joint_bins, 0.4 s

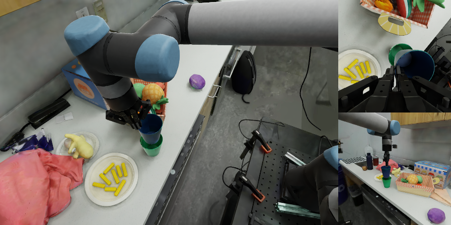R joints -173 -71 82 -93 -95 57, 572 178 189, -12 -11 -99, -75 -64 16, 3. Camera 335 411 631, 30 -56 -77, -88 -48 0

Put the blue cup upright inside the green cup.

128 132 139 113 128 128 0
